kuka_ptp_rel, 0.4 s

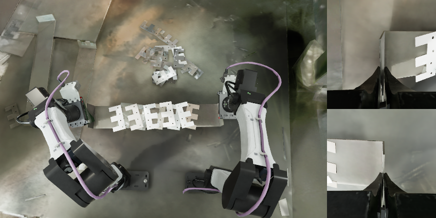R joints -11 79 55 -50 -9 -12, 250 -201 94, 29 9 -95, 5 -100 -8, 2. L joints 45 86 57 -52 28 32, 222 299 87, 43 -24 -87, 11 -94 32, 6. Camera 3 21 890, 31 0 -95, 2 -100 1

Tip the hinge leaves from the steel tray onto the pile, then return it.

R: PTP_REL {A1 0.16, A2 0.09, A3 0.03, A4 -0.14, A5 0.10, A6 0.13}
R: GRIP(0.0)
L: PTP_REL {A1 -0.29, A2 0.14, A3 -0.08, A4 -0.40, A5 -0.34, A6 -0.27}
L: GRIP(0.0)
